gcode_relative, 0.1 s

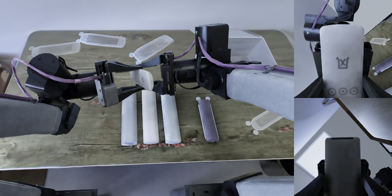R 293 -3 195, 8 97 -24, -70 -11 -70, 42. L 268 1 219, 10 -99 5, -70 -11 -71, 42. Camera 34 0 557, 47 -5 -88, -4 -100 3

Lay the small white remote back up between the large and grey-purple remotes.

T1 G91 G1 X-0.2 Y-0.1 Z-1.7 A0.0 B0.1 C-0.5 S28.4
T2 G91 G1 X0.9 Y0.0 Z0.8 A0.0 B-0.1 C0.2 S28.6
